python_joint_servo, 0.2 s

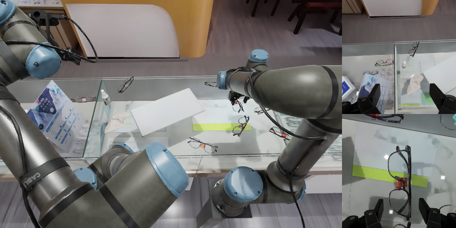R joints -90 -102 -120 -50 91 -10, 477 -407 46, 0 0 -100, 18 -98 0, 67. L joints -46 -55 -109 -85 72 42, 380 343 420, 49 -1 -87, -2 -100 0, 88. Camera -196 -28 916, 57 -1 -82, -2 -100 0
right.servo_j([-1.566, -1.786, -2.088, -0.867, 1.586, -0.176])
right.gripper.move(0.067)
left.servo_j([-0.803, -0.959, -1.901, -1.489, 1.249, 0.727])
left.gripper.move(0.088)

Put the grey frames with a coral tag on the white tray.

right.servo_j([-1.564, -1.818, -2.102, -0.825, 1.586, -0.174])
